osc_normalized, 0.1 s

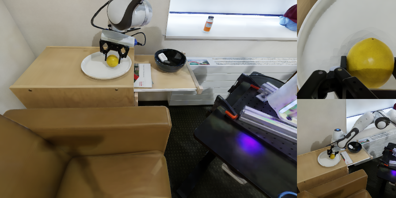R 711 291 79, 17 20 -97, 60 76 26, 60. Camera 110 614 492, 48 -49 -73, -68 -74 5

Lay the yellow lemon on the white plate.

[-0.005, 0.004, 0.004, 0.007, 0.018, -0.014, -1.00]
